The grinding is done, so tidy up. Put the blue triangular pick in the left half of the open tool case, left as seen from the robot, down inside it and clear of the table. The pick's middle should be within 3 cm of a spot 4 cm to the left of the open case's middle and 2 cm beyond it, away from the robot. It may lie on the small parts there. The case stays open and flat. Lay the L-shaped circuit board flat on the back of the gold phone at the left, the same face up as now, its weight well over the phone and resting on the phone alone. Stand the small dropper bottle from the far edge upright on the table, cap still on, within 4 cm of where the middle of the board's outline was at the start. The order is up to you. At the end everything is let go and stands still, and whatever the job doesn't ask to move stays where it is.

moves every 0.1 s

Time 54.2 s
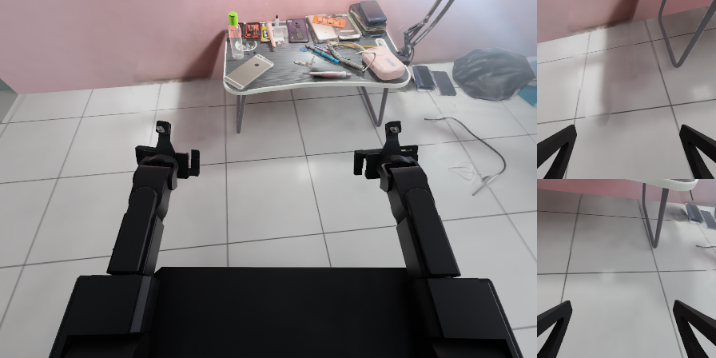C560 R572634350508554584599486500099e578609232 L435634350488556582598517502099e430608233

R500495498499500500500 L500499500
R501493494498499500500 L499498501
R500481490497498501500 L499498501
R502472487496499500500
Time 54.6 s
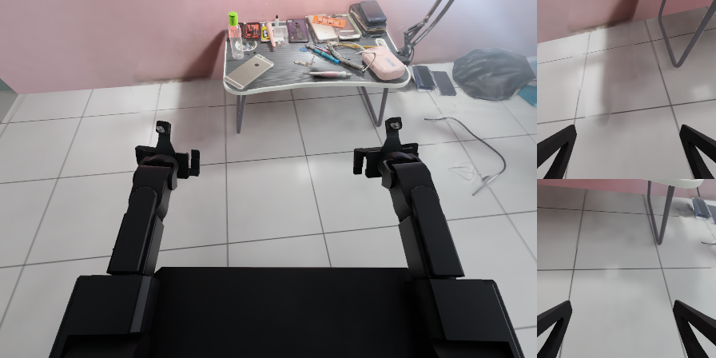C560 R570630348505559581599488503099e579609232 L435634350488556582598517502099e430608233

R505460481495498500500 L500498501
R503455476494497501500 L500498501
R505448476495497500500
R504446476494497501500
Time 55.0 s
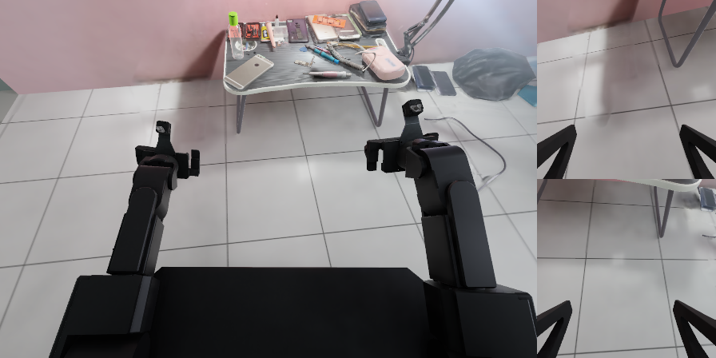C560 R570615339499570572599493509099e583608231 L435634350488556582598517502099e430608233

R504445477494497501500
R504443479495497501500
R503440482496497500500
R503442482497497500500
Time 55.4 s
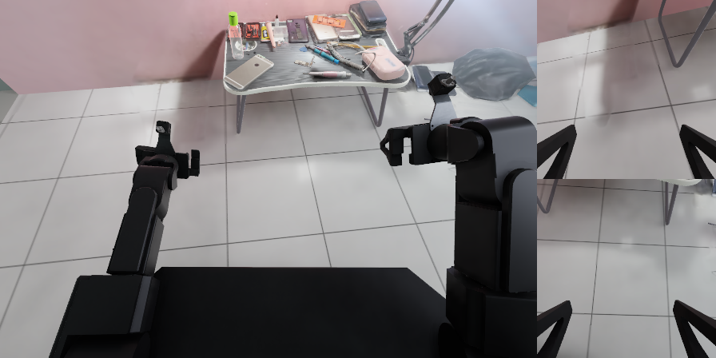C560 R569596329491578562599502513099e591603236 L435634350488556582598517502099e430608233

R502451485498498501500e610430530
R507461483496494493500e611412532
R501473487497494494500
R495481491499496497500
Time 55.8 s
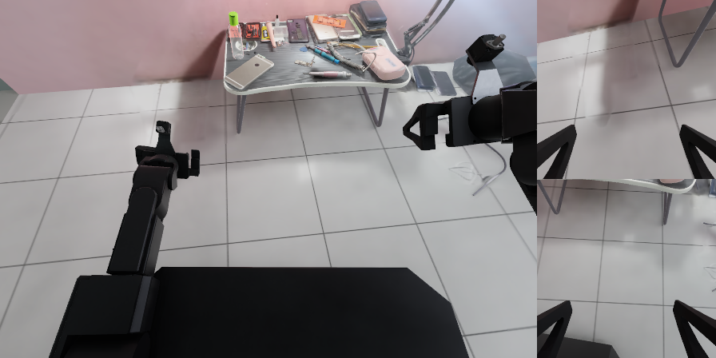C560 R570583324490581557599501516099e622579246 L435634350488556582598517502099e430608233

R495493494e513481507
R502496498
R502498499
hold
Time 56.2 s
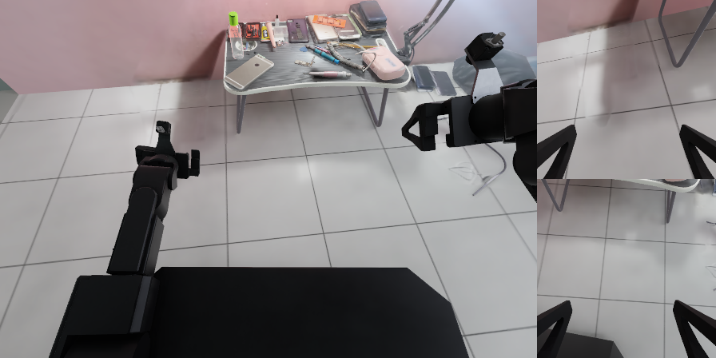C560 R570582323490582557599500517099e625576248 L435634350488556582598517502099e430608233

hold
hold
hold
hold
B505502501
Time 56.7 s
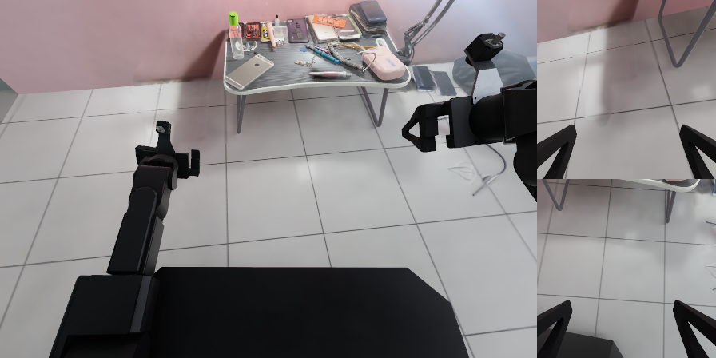C560 R570582323490582557598500517099e625576248 L435634350488556582598517502099e430608234

B509504501
B514506500
B517508500
B519509500
B519509500
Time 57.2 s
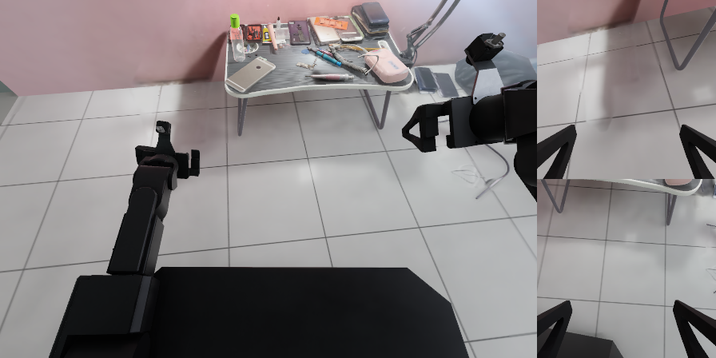C560 R567580322490582557598500518099e623574247 L432633349488556582598517502099e428606233

B519509500
B519509500
B518509500
B518508500
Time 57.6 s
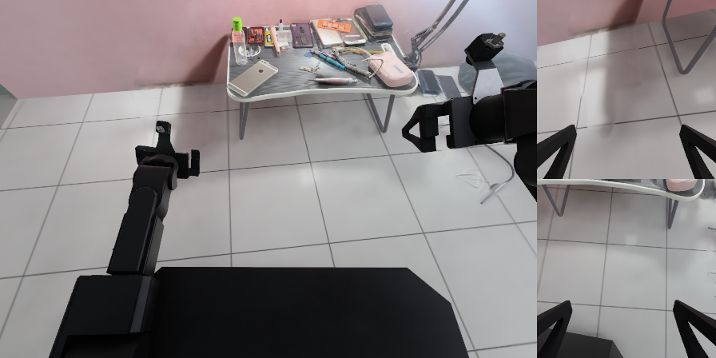C560 R567578321490582557598500517099e622572246 L432630349488556582598517502099e427604232

B518508500
B518508500
B519509500
B519509500
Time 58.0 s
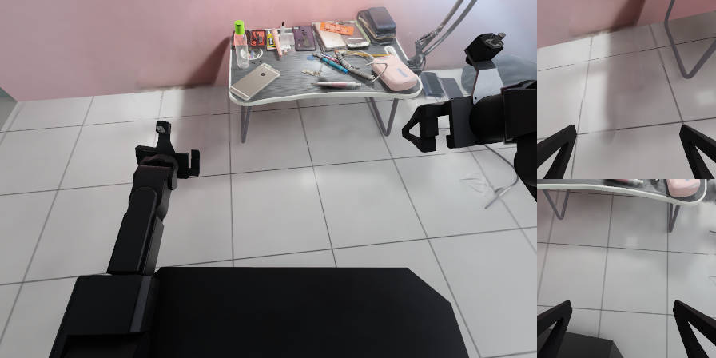C560 R572578323490582556598500518099e628572249 L436630350488556582598517503099e433604233

B519509500
B519509500
B519509500
B518509500
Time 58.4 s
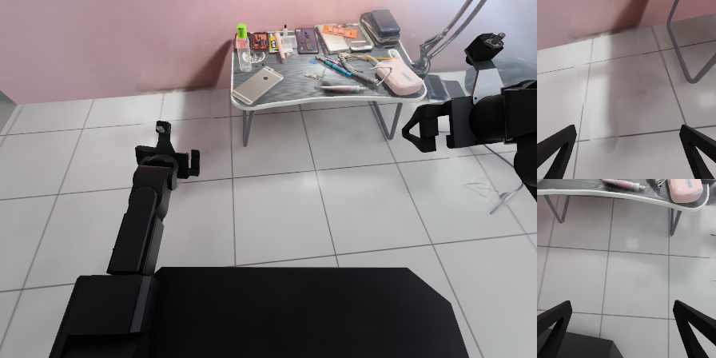C560 R571580322490582556598500518099e627574247 L436633349488556582598517503099e432607232

B518509500
B518509500
B518508500
B519508500
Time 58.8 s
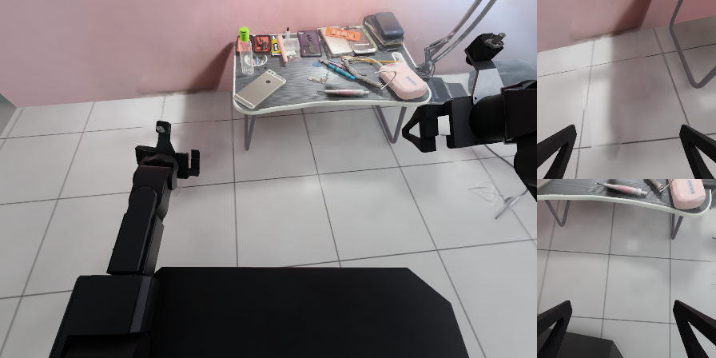C559 R572578324489582556598500519099e628572249 L437631350487556582598517503099e434604233

B519508500
B519509500
B519509500
B518509500
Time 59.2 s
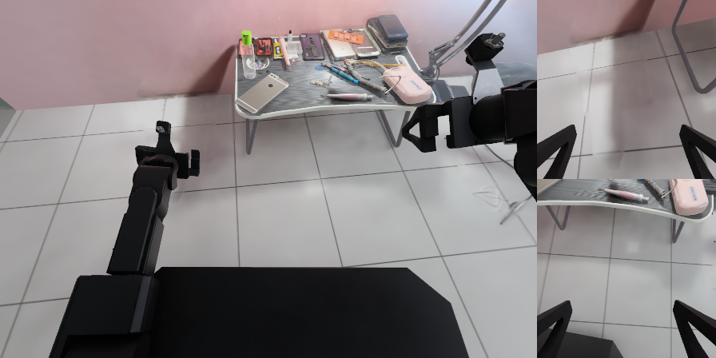C560 R572582326490582556598500518099e627576251 L436635352488556582598517503099e433608236

B518509500
B518509500
B518509500
B519509500
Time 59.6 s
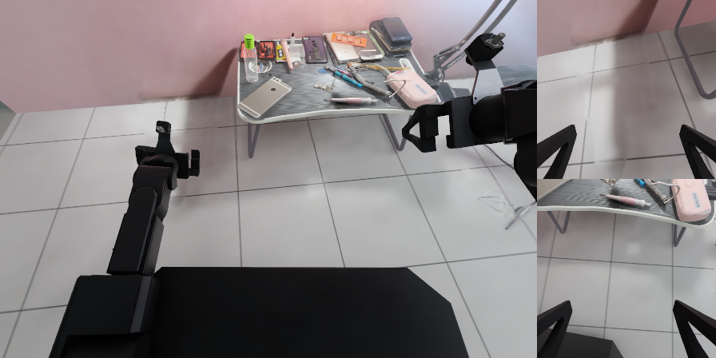C560 R571582327490582557599500517099e626576252 L436634355489556582598517502099e431608238

B519509500
B519509500
B519508500
B519508500
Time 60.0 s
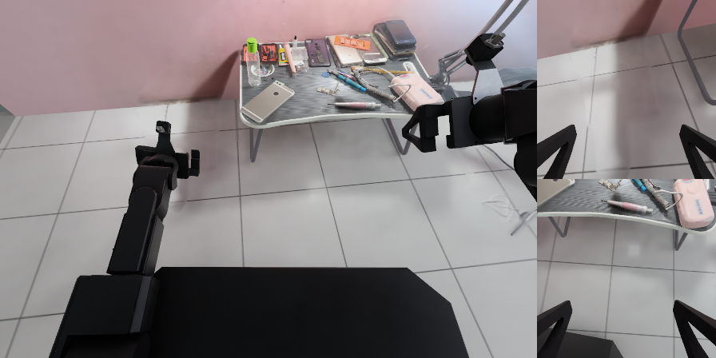C560 R567582321491582557599500517099e622576245 L432634349489556582599517501099e427608233

B518508500
B518509500
B518509500
B518509500
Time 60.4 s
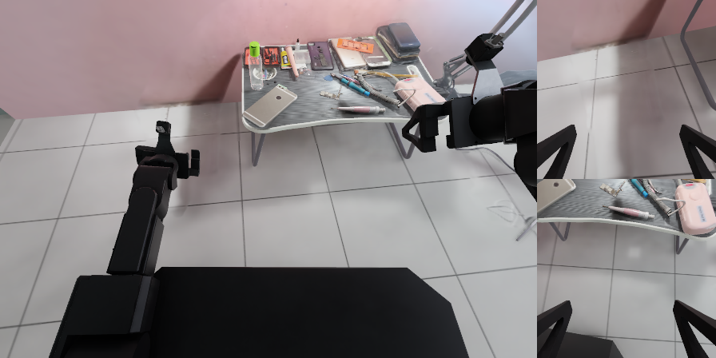C559 R571577324490582557598500517099e626571248 L436630351488556582598517502099e431604235

B519509500
B519509500
B519509500
B519509500
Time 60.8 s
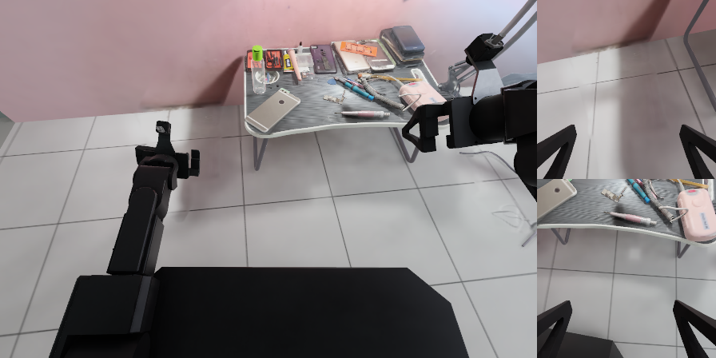C560 R572575323490582557599500517099e627569247 L437628351489556582599517502099e432601234

B519509500
B518509500
B518508500
B518508500
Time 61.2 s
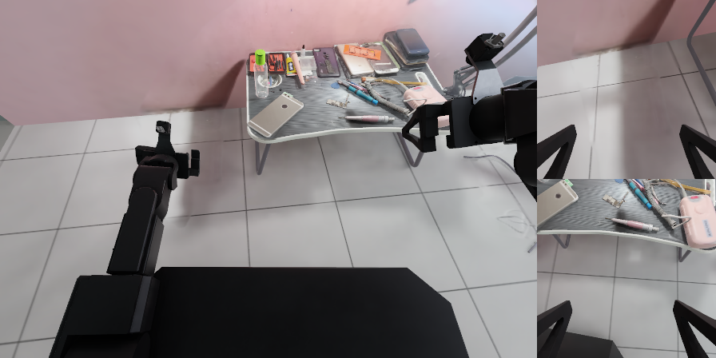C560 R571581320490582557598500517099e626575245 L436633348488556582598517502099e432607231

B518508500
B519509500
B519509500
B519509500
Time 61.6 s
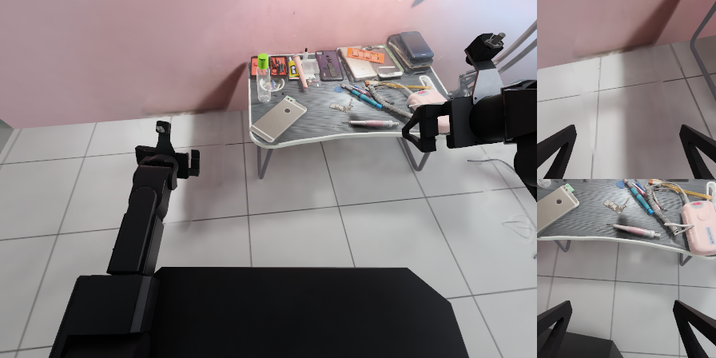C560 R569581323490582557598500518099e625574248 L434633350488556582598517503099e430607233

B519509500
B519509500
B518509500
B518509500
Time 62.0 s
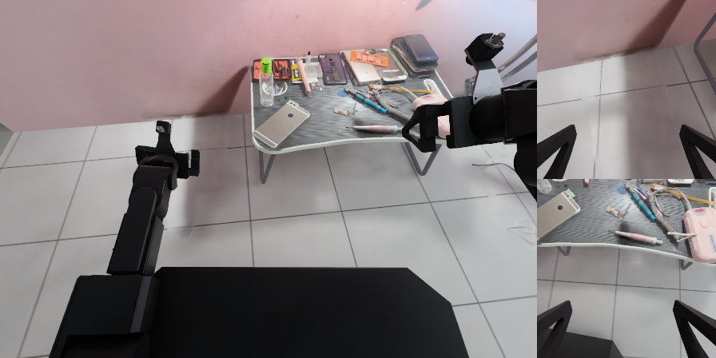C560 R572583321490582556598500518099e627576246 L437635348488556582598517503099e433609231

B518509500
B518508500
B519508500
B519508501
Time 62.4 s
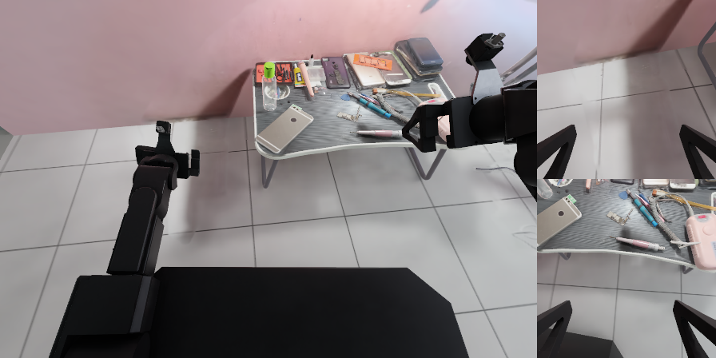C560 R571579319491582557599500516099e625573244 L436631349489556582599517501099e430605232

B519509500
B519509500
B519509500
B519509500
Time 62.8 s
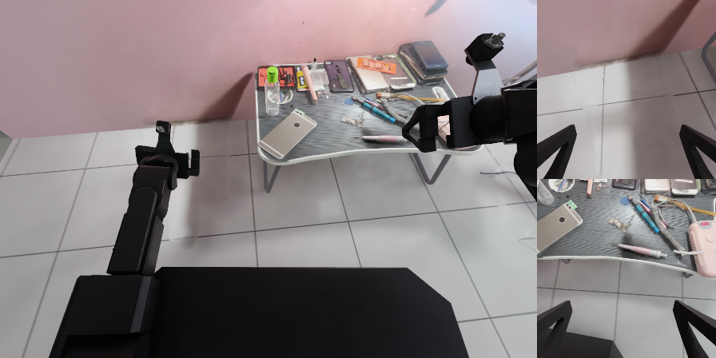C559 R567579324490582557598500518099e622573249 L431631351488556582598517503099e427605234

B518509500
B518509500
B518509500
B518509500
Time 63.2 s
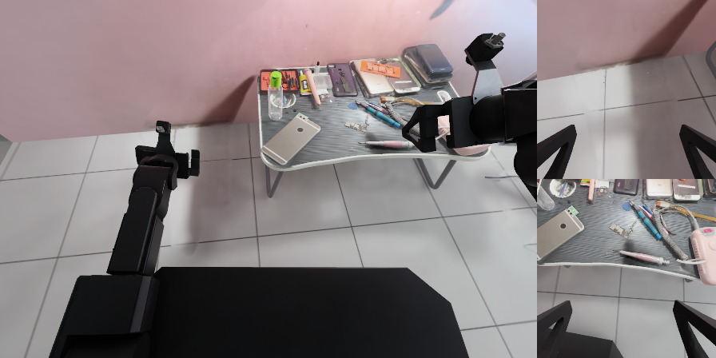C560 R570580323490582556598500518099e626574249 L435632350488556582598517503099e432606233

B519509500
B519509500
B519508500
B519508500
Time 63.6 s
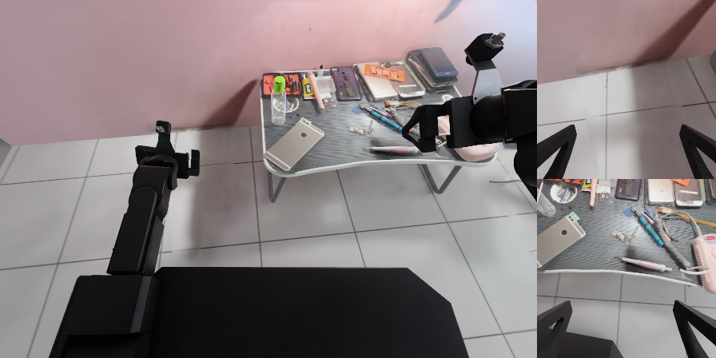C559 R567581323490582557598500518099e622575248 L431633350488556582598517503099e427607233

B518508500
B518509500
B518509500
B518509500
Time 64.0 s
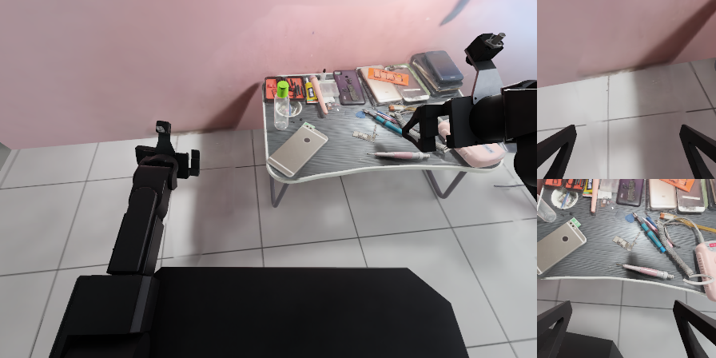C560 R566583320490582557598500518099e622577245 L431636347488556582598517503099e427609230

B519509500
B519509500
B519509500
B519509500
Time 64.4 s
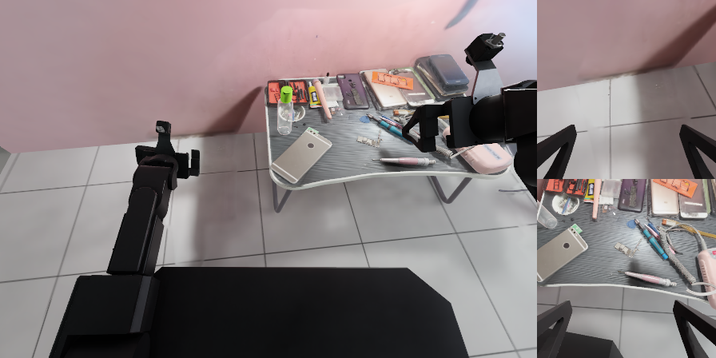C560 R569580319491582557599500517099e623574243 L434632348489556582599517501099e429606231

B519509500
B518508500
B518508500
B518508500
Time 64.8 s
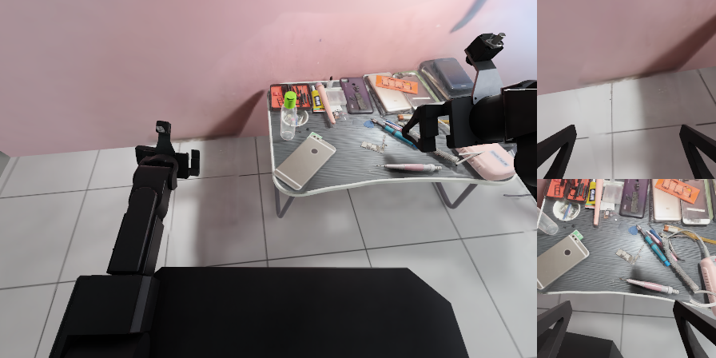C560 R570580323490582557599500517099e625574248 L435633351489556582598517502099e430606234

B518509500
B519509500
B519509500
B519509500
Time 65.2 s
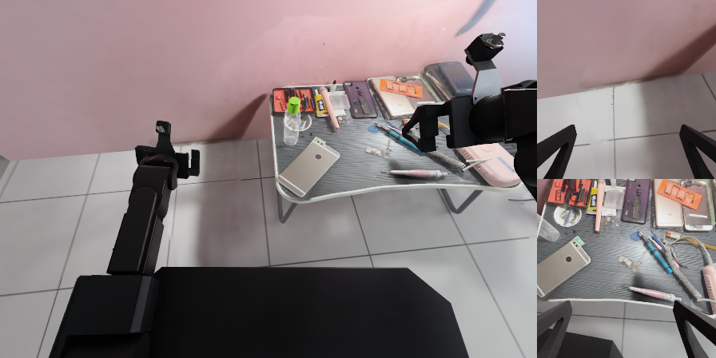C560 R570579321490582557598500517099e625573246 L435632349488556582598517502099e431606232

B519509500
B514507500
B509505500
B505503500
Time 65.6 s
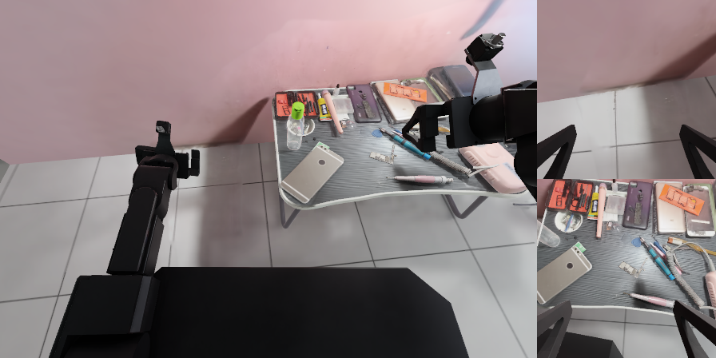C560 R570580322489582556598500519099e627574248 L434632347487556582598517504099e432606230

hold
hold
hold
R500502501499498500500
R500504502498497499500
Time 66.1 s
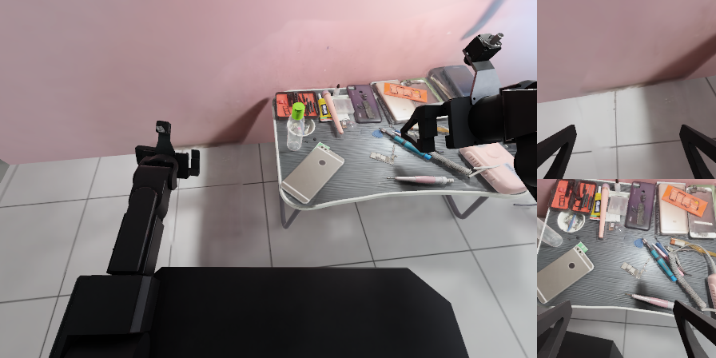C560 R569580322487582556598500522099e627573249 L434632347487556582598517504099e432606230

R502509504496495498492e513479506
R504513507494492496492e518471509
R511516511492490492485
R508519513490489494490
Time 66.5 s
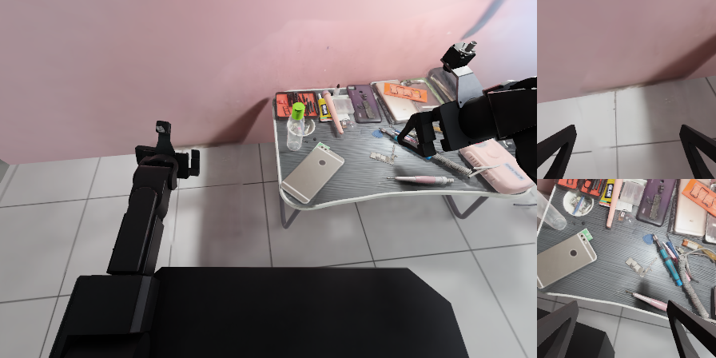C560 R567585323483587546593498537083e631565252 L434632347487556582598517504099e432606230

R507522513489488494484e508475517
R509521514490488493491e509470520
R514520515491488491485
R510522514489488493490
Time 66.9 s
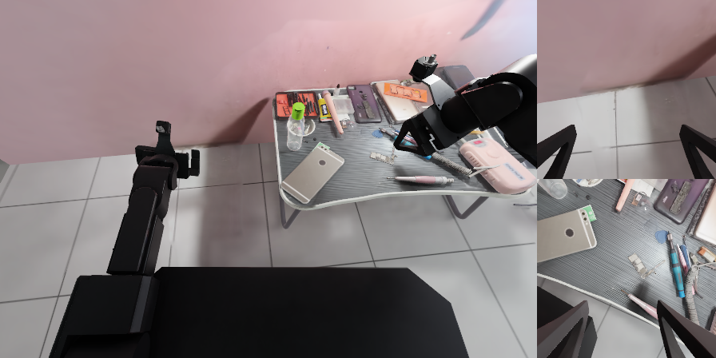C560 R568593327483594530582497557063e633557259 L434632347487556582598517504099e432606230

R508523513489489494484e498482523
R505520515490489495490e497479527
R506519514491488493489
R508519513492490494495
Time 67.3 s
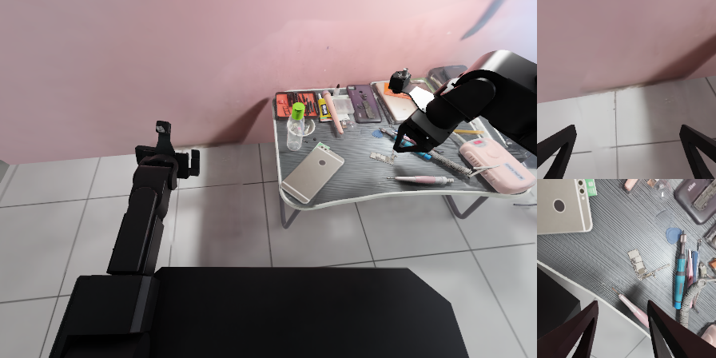C560 R569601330487598515569498572046e632551267 L434632347487556582598517504099e432606230

R503523514494488495500
R500524515495486495500e488487527
R502516512497493496500e493482522
R506511511497494495500
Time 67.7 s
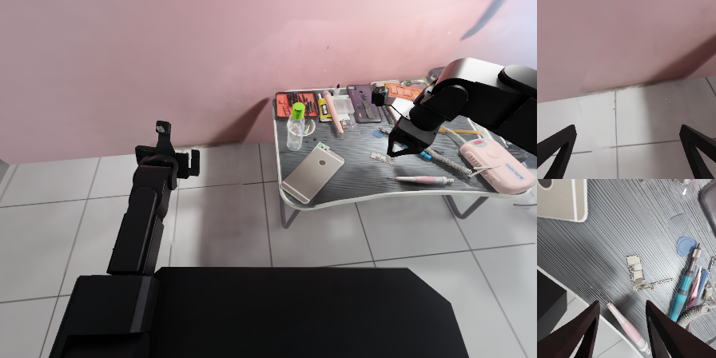C560 R569608333491599507556499583044e628548275 L434632347487556582598517504099e432606230

R503513509497491496500
R501516510497492496500
R499509510499495497500e492489516
R500505509499496498500e494485515
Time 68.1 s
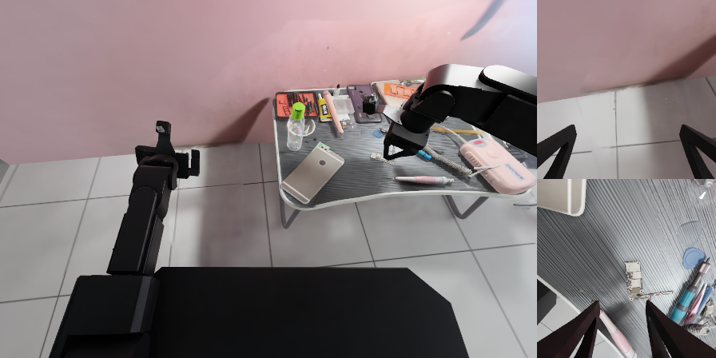C560 R569613335494600503546500589044e625547279 L434632347487556582598517504099e432606230

R503503508499496497500
R503506508499497497500
R499508506499495498500
R498504507500496499500e493491512
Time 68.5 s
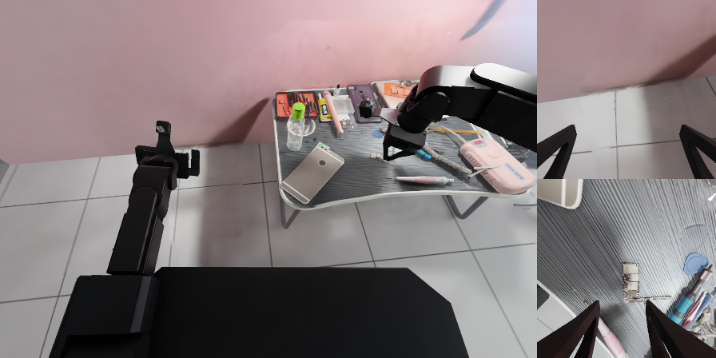C560 R570616336497600501540500592044e623545282 L434632347487556582598517504099e432606230

R500503508500498498500e493488512
R502502508499497497500
R500502506
R498501505
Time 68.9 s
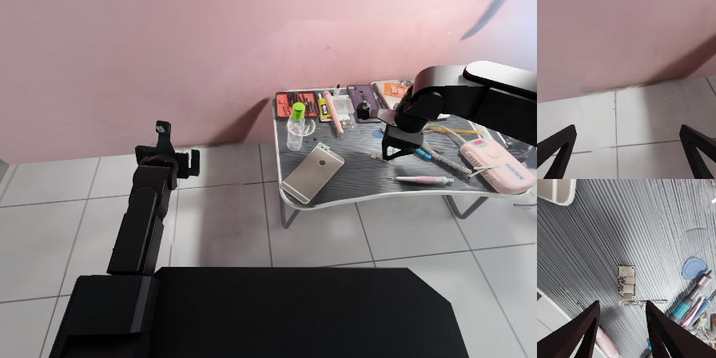C560 R570617337499600500537500593044e622542285 L434632347487556582598517504099e432606230

R499499504
R499499504
R499499504
R499499504
R499498503
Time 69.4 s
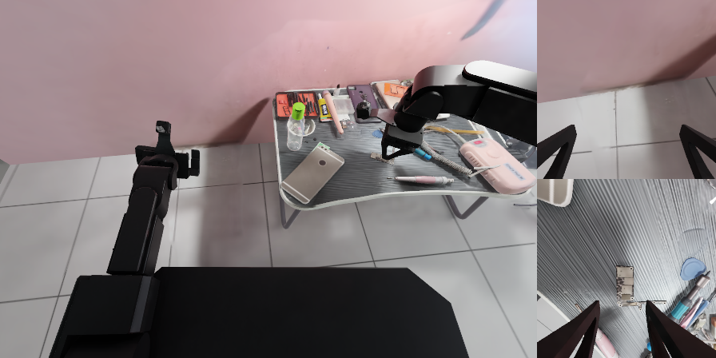C560 R570617338499600500537500593044e621542285 L434632347487556582598517504099e432606230

R499498502
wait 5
R500502500
R500504500
R499509499
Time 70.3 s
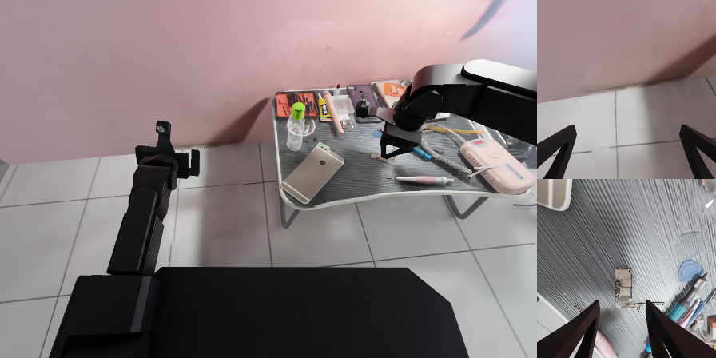C560 R570617339499600501537500593044e621542286 L434632347487556582598517504099e432606230

R500513498
R500515497e496501504
R500516495e496501504
R502512495
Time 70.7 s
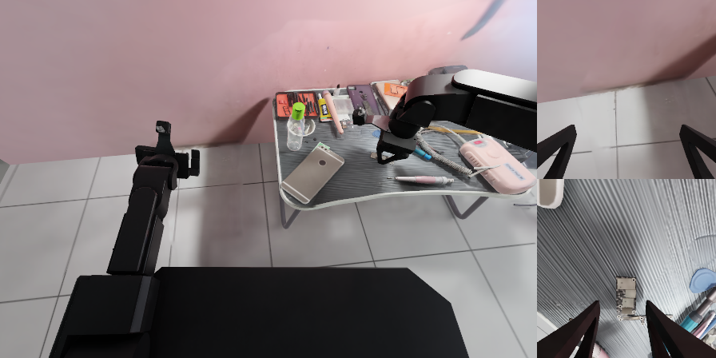C560 R569622338499600500537500593044e620543287 L434632347487556582598517504099e432606230

R500506500
R501507500
R500508499
R501508497
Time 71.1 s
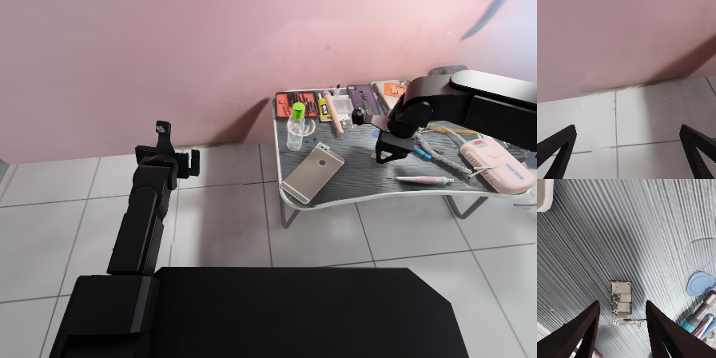C560 R569623339499600501537499593044e619543287 L434632347487556582598517504099e432606230

R500507497
R500507497
R500508496
R501509496
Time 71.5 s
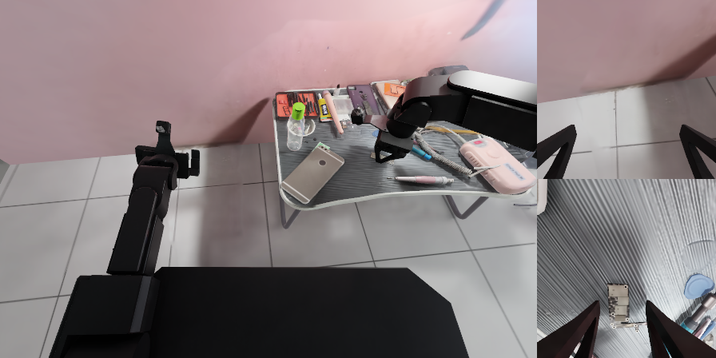C560 R569624340499600502537499593044e618543288 L434632347487556582598517504099e432606230

R501508495
R501507494
R500507493
R500507493
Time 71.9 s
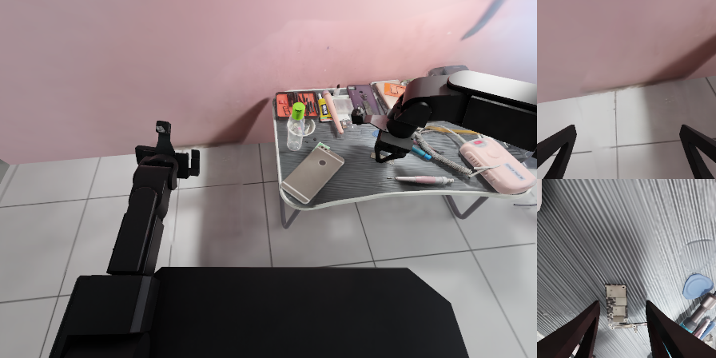C560 R570624340499600502537499593044e618544288 L434632347487556582598517504099e432606230

R500507493
R500505495
R500502497
R500502497
R500502497
R500503497
R499502497
R500502497
R500502497
R500502497
R500502497
R499502497
R500502497499499500495
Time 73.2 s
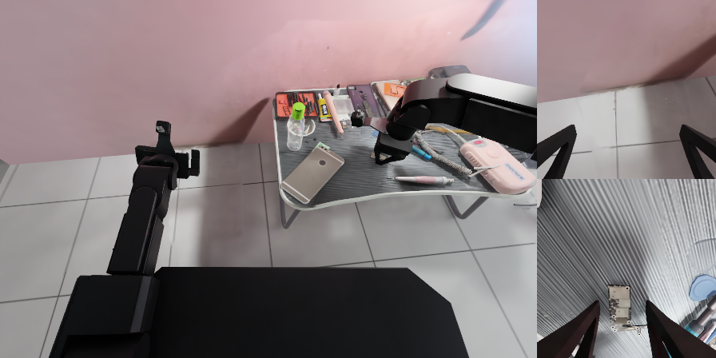C560 R570625339499600501537499593043e618544288 L434632347487556582598517504099e432606230

R500501497499499500495
R500501498500500499490
R500501499500500499490
R501501500500500500490
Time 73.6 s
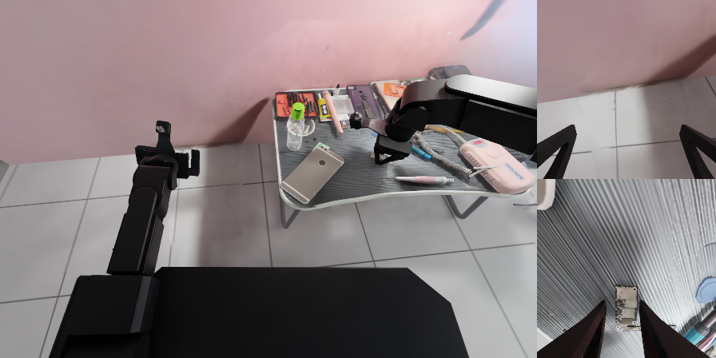C560 R569625338499600500535500594031e618544288 L434632347487556582598517504099e432606230

R503501502500501500490
R503501502500502499490
R504501502500502499490
R503500502500501499491
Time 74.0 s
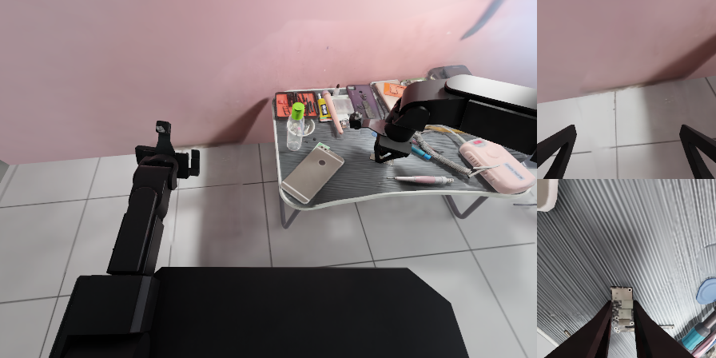C560 R568625338498600500535500594020e618544288 L434632347487556582598517504099e432606230

R503500502500501499492
R503500502500501500495
R503500502500501500495
R503498502500501499505
